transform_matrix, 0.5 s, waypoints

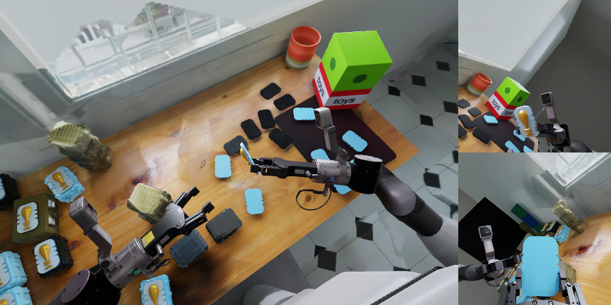R 347 -90 232, 54 84 4, 55 -32 -77, 49. L 326 65 263, 24 -97 10, -75 -12 65, 70. Camera 181 80 772, 37 -21 -90, -48 -88 1
right matrix: 0.637 0.546 0.544 0.347 -0.442 -0.320 0.838 -0.090 0.632 -0.774 0.038 0.232; gripper: 0.049
left matrix: 0.616 -0.750 0.243 0.326 0.231 -0.123 -0.965 0.065 0.753 0.650 0.097 0.263; gripper: 0.070

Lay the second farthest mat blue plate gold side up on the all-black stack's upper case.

right matrix: 0.623 0.646 0.441 0.338 -0.478 -0.133 0.868 -0.029 0.620 -0.752 0.226 0.264; gripper: 0.028
left matrix: 0.627 -0.716 0.309 0.338 0.410 -0.034 -0.911 0.062 0.663 0.698 0.272 0.281; gripper: 0.071
